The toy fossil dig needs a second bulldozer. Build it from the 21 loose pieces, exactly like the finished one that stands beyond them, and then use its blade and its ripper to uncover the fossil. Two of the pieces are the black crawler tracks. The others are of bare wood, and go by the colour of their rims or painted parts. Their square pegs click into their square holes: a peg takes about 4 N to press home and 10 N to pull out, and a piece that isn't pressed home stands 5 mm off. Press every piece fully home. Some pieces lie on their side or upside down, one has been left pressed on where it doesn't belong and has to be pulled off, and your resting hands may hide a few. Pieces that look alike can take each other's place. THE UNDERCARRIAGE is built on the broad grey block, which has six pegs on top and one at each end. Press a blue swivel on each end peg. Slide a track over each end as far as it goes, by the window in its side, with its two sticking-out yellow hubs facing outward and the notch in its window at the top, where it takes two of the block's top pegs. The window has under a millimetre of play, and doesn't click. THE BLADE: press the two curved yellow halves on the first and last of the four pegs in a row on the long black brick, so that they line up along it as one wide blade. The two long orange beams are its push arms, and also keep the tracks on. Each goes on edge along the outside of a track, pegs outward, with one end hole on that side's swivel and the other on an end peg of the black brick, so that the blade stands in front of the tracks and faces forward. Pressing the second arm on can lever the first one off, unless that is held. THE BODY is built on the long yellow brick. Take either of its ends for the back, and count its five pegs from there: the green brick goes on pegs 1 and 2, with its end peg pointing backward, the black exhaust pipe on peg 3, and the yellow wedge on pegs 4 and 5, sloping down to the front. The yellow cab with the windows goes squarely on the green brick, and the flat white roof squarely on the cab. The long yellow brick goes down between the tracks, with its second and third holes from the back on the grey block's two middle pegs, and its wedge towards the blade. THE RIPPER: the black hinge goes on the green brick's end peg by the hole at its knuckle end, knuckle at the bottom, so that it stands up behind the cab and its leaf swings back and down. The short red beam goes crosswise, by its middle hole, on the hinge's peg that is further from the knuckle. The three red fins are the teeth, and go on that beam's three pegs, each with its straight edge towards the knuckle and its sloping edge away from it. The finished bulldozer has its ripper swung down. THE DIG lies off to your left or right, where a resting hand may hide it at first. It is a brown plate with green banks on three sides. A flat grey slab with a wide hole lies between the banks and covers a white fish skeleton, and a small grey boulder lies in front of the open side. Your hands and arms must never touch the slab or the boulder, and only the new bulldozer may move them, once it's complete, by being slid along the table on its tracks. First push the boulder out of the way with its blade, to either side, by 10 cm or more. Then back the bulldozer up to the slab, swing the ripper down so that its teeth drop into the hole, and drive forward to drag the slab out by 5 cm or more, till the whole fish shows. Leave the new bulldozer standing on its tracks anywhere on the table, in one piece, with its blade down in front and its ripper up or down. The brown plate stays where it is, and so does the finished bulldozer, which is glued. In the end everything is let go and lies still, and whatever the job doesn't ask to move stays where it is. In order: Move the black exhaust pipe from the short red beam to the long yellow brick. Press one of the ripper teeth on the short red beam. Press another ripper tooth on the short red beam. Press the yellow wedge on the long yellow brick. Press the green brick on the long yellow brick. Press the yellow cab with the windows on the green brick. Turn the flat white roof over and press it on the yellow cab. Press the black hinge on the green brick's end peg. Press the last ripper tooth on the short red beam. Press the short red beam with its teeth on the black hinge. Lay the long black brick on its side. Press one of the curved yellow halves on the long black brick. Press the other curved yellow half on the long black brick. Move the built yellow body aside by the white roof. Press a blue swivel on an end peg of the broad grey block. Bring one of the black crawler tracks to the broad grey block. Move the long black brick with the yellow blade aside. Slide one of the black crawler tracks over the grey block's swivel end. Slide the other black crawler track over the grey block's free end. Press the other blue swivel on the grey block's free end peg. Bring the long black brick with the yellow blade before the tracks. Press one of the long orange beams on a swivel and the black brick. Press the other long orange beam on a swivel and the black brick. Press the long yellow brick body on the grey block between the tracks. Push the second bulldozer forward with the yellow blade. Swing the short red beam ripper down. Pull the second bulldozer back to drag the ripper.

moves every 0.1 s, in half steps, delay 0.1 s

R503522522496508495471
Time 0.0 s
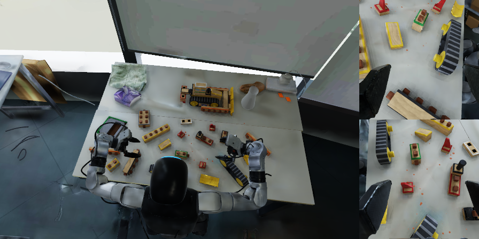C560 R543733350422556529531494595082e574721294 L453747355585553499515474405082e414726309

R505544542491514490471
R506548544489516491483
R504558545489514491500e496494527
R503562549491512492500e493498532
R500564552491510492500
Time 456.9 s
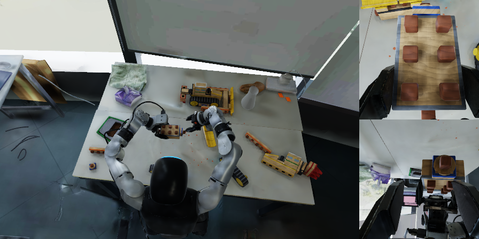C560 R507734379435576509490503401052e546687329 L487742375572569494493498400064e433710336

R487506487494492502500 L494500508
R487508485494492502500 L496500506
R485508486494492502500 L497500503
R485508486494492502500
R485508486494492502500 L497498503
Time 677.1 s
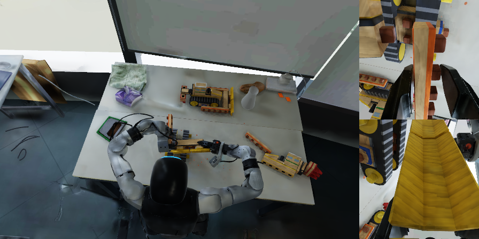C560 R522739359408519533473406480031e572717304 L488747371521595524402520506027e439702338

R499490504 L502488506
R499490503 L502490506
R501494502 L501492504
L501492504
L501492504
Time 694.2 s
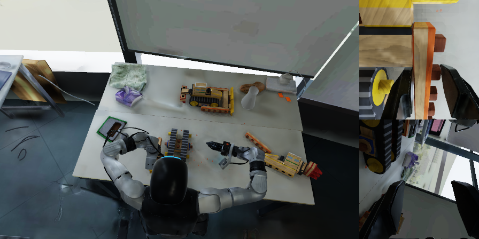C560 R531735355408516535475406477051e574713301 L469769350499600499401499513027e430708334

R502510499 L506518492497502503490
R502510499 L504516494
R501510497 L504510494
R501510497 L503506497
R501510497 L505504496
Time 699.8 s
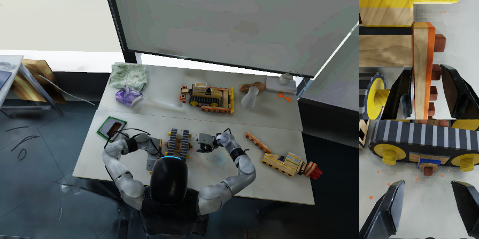C560 R521763366429570514508488599051e566714317 L469773349497600498401498513027e432710334

R488506508477512501500
R494504506483508499500
R496500508492504501500
R498496507
R496494508
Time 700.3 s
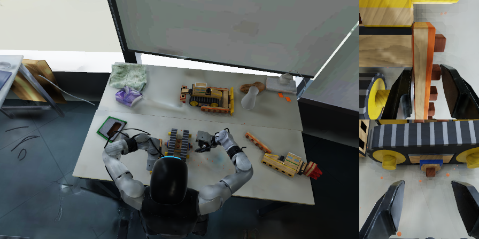C560 R520764366430571509514502599051e564715320 L470773349498600498401498513027e432710335

R496494506
R498494507
R496494508
R496494508
R496494506
R496494506
R496494506
R498494507
R498492507
R496492506
R489496510506496498500 L502492512502500499490
R482498514508496498500 L504486524503498497490
R475506514508496498500 L502488520
R477514514507498496500 L500494513
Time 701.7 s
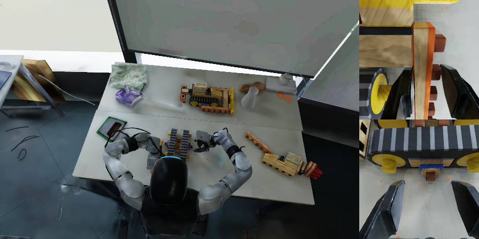C560 R518765366429570508513502599051e563715321 L470772350498600499401498513027e432709335

R478518511505498496500 L501496504
R482518510 L501498504
R486514509 L499498504
R488510508 L499498504
R490510507 L499498504
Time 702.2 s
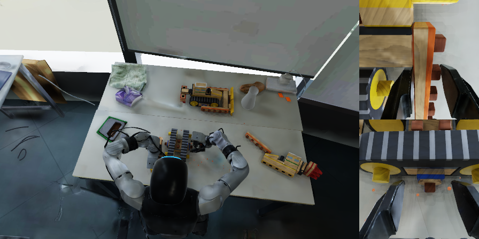C560 R514768367430571508512500599051e561718323 L470771351499600499401499513027e432709335

R488510508 L499498504
R490508507 L499498504
R492504507
R494504506
R496502506
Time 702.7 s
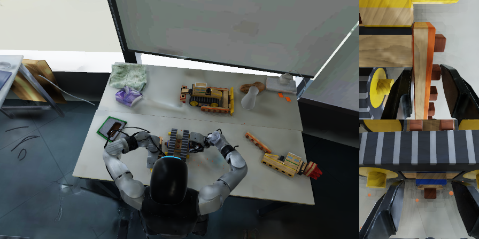C560 R512770368430571508512500599051e560719323 L470771352499600499401499512027e432709335

R496500506
R498498507504498499460
R498498507504498499460
R497498505504498499462
R497498505504498499470
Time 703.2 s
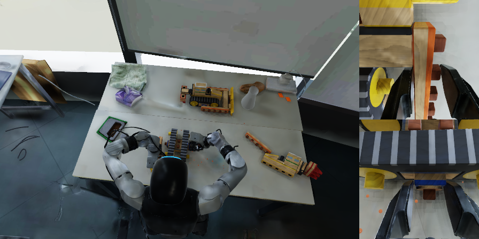C560 R512771368430571509513500599030e559719324 L470771352499600499401499512027e432709335

R497498505504498499470
R497498505504498499470
R497498505
R497498505
R497498505
R497498505
R497498505
R497498505
R497498505
R497498505
R497498505
R497498505
R497498503
R497498503
R497498503
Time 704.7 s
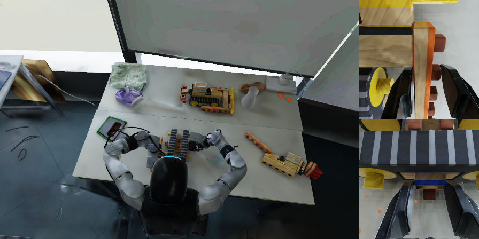C560 R512771368430571509512500599030e559719324 L470771352499600499401499512027e432709335

R499498503
R499498503
R499498503
R499498503
R499498503
R499498503 L503506495
R499498503 L505510490498502501490
R499498503 L504514486
R499498503 L505512484
R499498503 L505512484
R499498503 L508512485
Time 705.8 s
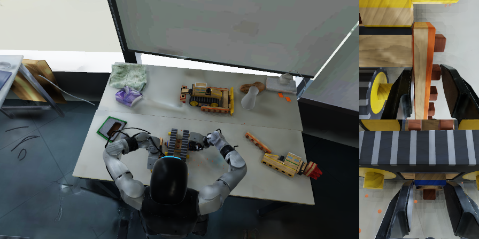C560 R512771368430571509512499599030e559719324 L471772351499600499401499512027e432710335

R499498503 L508512487
R499498503 L507510489
R499498503 L506506492
R499498503 L502504493
R499498503 L501504491
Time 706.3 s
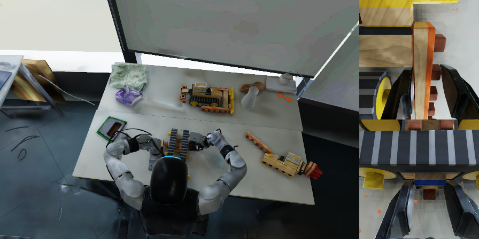C560 R512771368430571509512499599030e559719324 L472773350499600499401500512027e433711335

L499504492
L499504492
L500504494
L500504494
L500504494
L500504494
L500504494
L498504494
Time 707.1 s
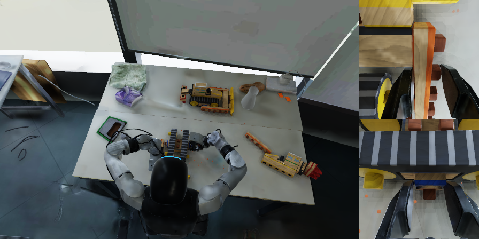C560 R512771368430571509512499599030e559719324 L472774349499600499401499513027e433711335

L499502496
hold
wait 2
L501504497496502489490
L501506496495502477490
L504502499492502475490
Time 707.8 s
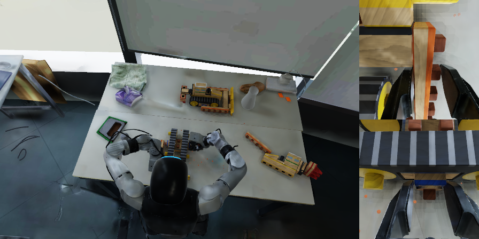C560 R512771368430571509512499599030e559719324 L472774348503600497401503513027e432711335

L509498501493502477490
L511498501496502487490
L511498501498500492490
R498498501 L510498499
R496496499 L512498498
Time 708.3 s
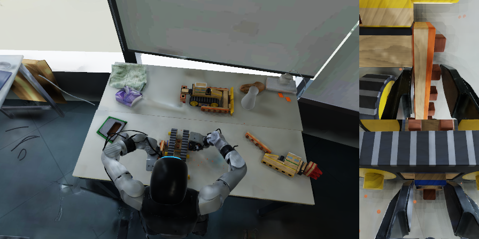C560 R512771368431571509512499599030e559719324 L473774348513599493402514514027e430711333

R496496499 L511494496
R495498497 L510492493
R495498497 L510490499
R495498497 L511488507
R495498497 L509488501
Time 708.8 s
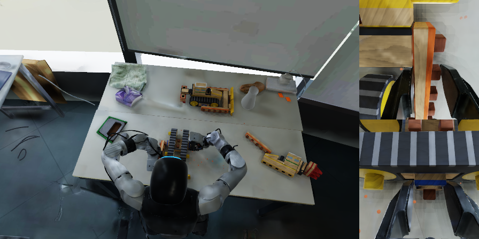C560 R512771368431572510512499599030e559719324 L473774348512599494402513513027e430711334

R495498497 L508490493
R495498497 L507494496
L509494503
L509496501501500502490
L505496496504500505490
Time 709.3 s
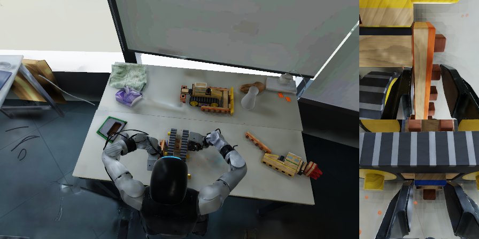C560 R511771368431572509512499599030e559719324 L474773348513599494402513514027e431711334

R497496499 L505498496509498516490
R497496499 L506500498512500525490
L508502499508500518490
L510502497504500505490
R498496501 L508498498
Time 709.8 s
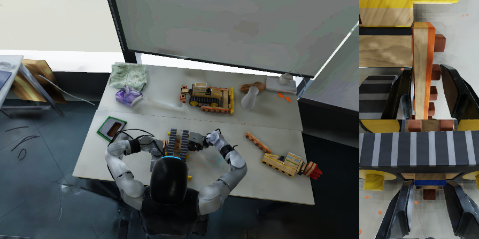C560 R511771368431572509512499599030e559719324 L474774348500600499401500513027e434711336

R498496501 L507498496
L505498496
L505498496
L506498498
L506498498
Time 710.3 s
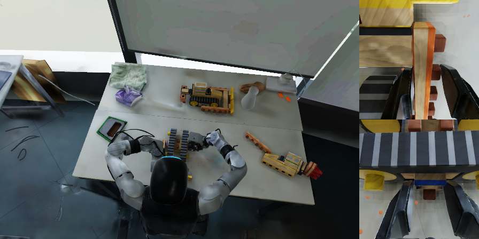C560 R511771368431572509512499599030e559719324 L475774348500600500401500512027e434711336

L506498498
L506498498
L506498498
L506498498
L506498498
L506498498
L504500499
hold
L500500500499504498490
R497498503 L495500504500506500490
R485492500501496504490 L511496496499510496490
R474486498502492508490 L530494490498510492490
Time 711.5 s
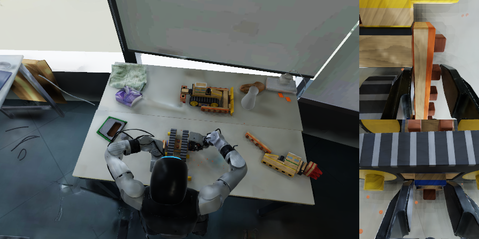C560 R511770368431572509512499599030e559719324 L474774348500600500401500515027e434711336

R460480494502490512490 L543490482496512487490
R449474491503486516490 L551488477494514481490
R439470488504484520490 L557484473493516479490
R430464485505482522490 L567482466492520475490
R434468484505482522490 L562482470492518475490
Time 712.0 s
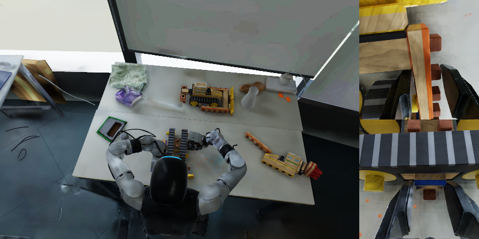C560 R510769369430571509512498599031e559719324 L476774347500600499402500518029e435711336

R437472480502482520490 L559484475491516473490
R439474480502482518490 L559484475492512475490
R441476479501482516490 L560484477493508477490
R461488483501488510490 L541490489497502484490
R477496486500490506490 L523494499501498489490
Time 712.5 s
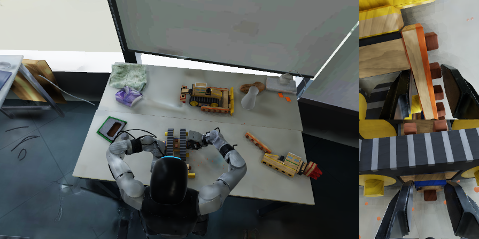C560 R509768369429570511512497599031e559719324 L477773346501600497402501521029e435711336

R484502488499492503490 L514496504501498491490
R494506489496496501490 L507498508503496495490
R501510491497498497490 L499500511502494499490
R506512492 L494502514503492501490
R510514493496500495490 L490502516503492503490
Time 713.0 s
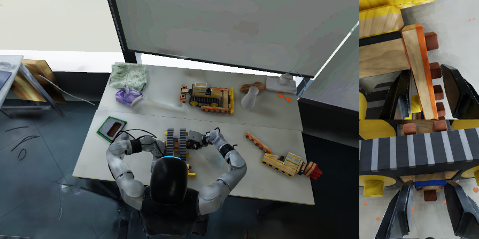C560 R509768369429570511512497599031e559719324 L477773346502600497402503520029e435711336

R515516493496500493490 L486502515504490505490
R519518494495502491490 L482502514504490507490
R519518494496502493490 L482502514504490507490
R522518497495504491490 L480502515504492507490
R527518498495504491490 L478504516505490509490
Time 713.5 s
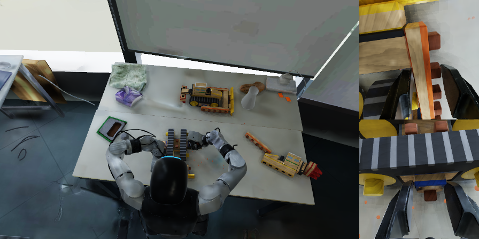C560 R510769369429570510512497599031e559719324 L477774347502600498402502518029e435711336

R526518496495504491490 L479504513505492509490
R522516497497504490490 L481502512504492507490
R522516495498504492490 L480502511504494507490
R522516495496502493490 L482502510504494507490
R520516496496502493490 L482502510502494508490
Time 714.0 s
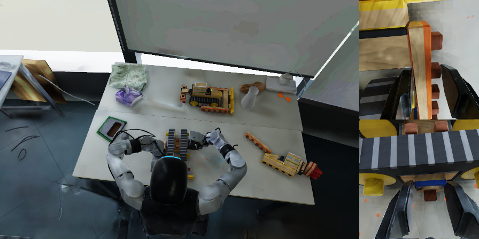C560 R510769369430570511512497599031e559719324 L476774347502600498401502517028e435711336

R517516494496502493490 L482502510502494508490
R517516494496502493490 L482502510502494508490
R519516494496502493490 L482502510502494508490
R519516494495502491490 L482502510502494508490
R517516494496502493490 L482502510502494508490
R520518496496504493490 L484502509502494508490
R520516496496504493490 L484502509502494506490
R517516494496502493490 L485502507502494506490
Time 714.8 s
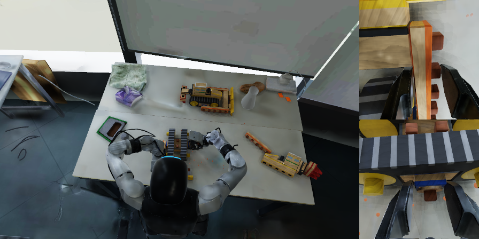C560 R511769369430570510512497599031e559719324 L476774348501600499401501516028e435711336

R517516494496502493490 L485502507502494506490
R520516496496502493490 L487502506502494506490
R517516494496502493490 L487502504502496506490
R518516496496502493490 L487502504502496506490
R517516494496502493490 L487502504501496504490
R518516496496504493490 L485502507502496506490
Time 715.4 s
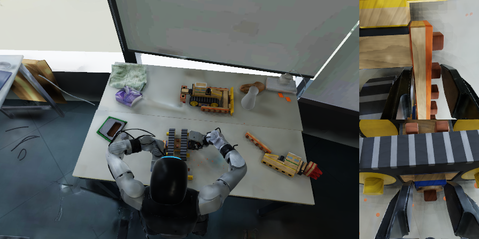C560 R511769369430570510512498599031e559719324 L476774348501600499401501516027e435711336

R519516494498504492490 L487502506501496504490
R520516496496504493490 L487502506502496506490
R519516494495502491490 L487502506501496504490
R519516494495502491490 L487502506502496506490
R519516494496502493490 L487502506502496506490
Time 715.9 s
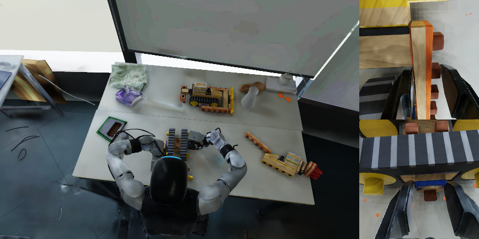C560 R511769369430570511512497599031e559719324 L476774348501600499401501516027e435711336

R510508499499502496490 L493500504501498502490
R503502501499500498490 L499500503
R499498503500500500490 L501500502500500500490
R499498496500504500490
R501500489500508500490
R500502481500510500490
R499504477497512499490
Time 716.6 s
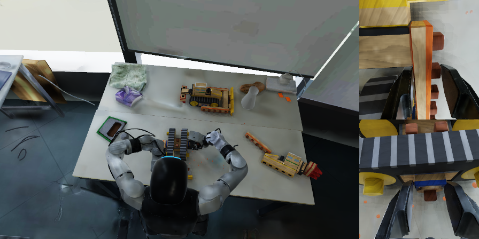C560 R510768369430570514516496599031e560718323 L476774348501600499401501516027e435711336

R498504482497508499490
R498504488
R499504492
R501504496
R499504498
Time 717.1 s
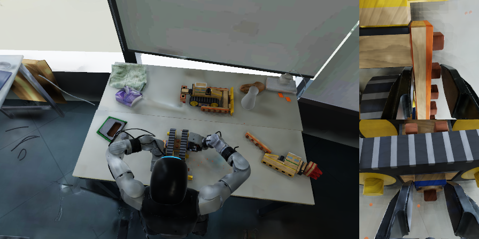C560 R510768368431571518520496598031e562717321 L476774348501600499401501516027e435711336

R500504500
R501504497
R503502497
hold
hold
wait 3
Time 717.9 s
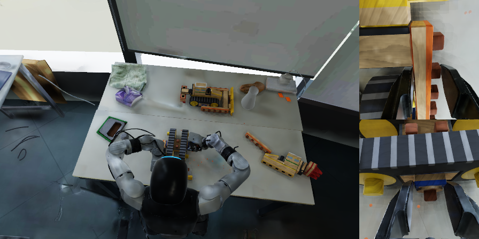C560 R510768368431570517520496598031e562718322 L475774348500600499401501516027e435711336

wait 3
R500500500
R499496503500500500490 L501498502
R498496507500496500490 L503498501
R499498511 L502498499
R499498511
R499496509
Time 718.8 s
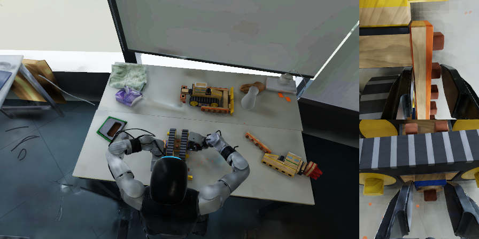C560 R510769368431570515519497598031e562718322 L475774348500600499401501516027e435711336

R499496504
R499496503
R499496503
hold
R499498503
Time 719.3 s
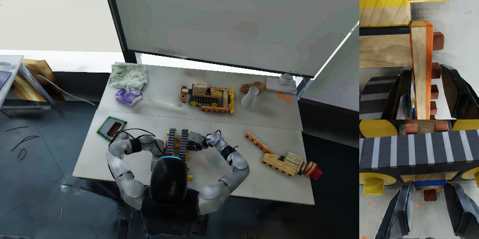C560 R510768368431570515518497598031e561718322 L476774348500600499401501516027e435711336

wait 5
R498498501501498502520
R498498501500498500520
R501500502502500499516
R505512496
R506514494
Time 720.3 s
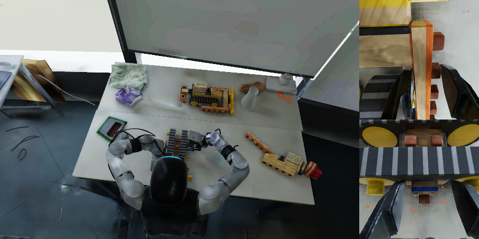C560 R509766369429569516517494598049e561717322 L475774349499600499401500515027e435711336

R506514494
R506514494
R504514494
R504514494
R514500491
R524484490
R528472489
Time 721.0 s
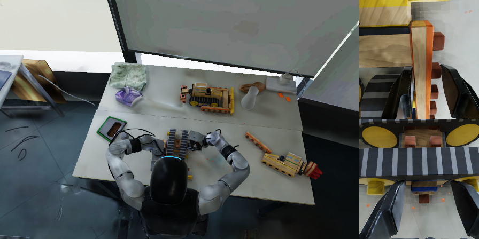C560 R510765369429569517517493598049e562716322 L476774349501600499401501515027e435711336

R532474488493502498500
R532484488491518499500
R530490490491536499500
R533496491491546499475
R536502488489548499475
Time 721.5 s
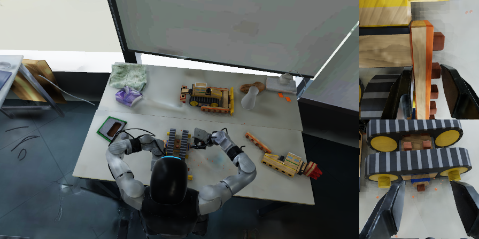C560 R516756369431568525528493596044e566711317 L476774349501600499401501515027e435711336

R547506489489548499485
R553506487489548499500
R559508487492548501500
R563510488492548501500
R568512489492548501500
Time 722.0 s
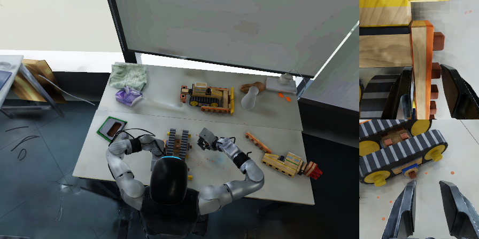C560 R525753368443568546559495581024e571706308 L475774348500600499401500516027e435711336

R572514489489548499500
R578516488489548499500
R580518487489548499500
R584520486492548501500
R584520488492548501500
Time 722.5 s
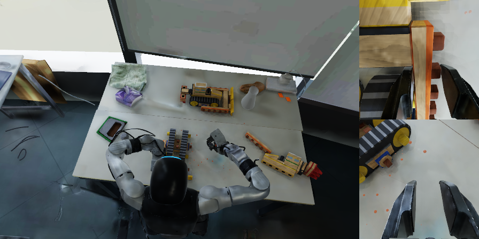C560 R540752368461568562583496556024e573702299 L475774348500600499401500516027e435711336

R591522488492548501500
R592526485490548501500
R596530484490550501500
R598530485489550499500
R598530485489550499500
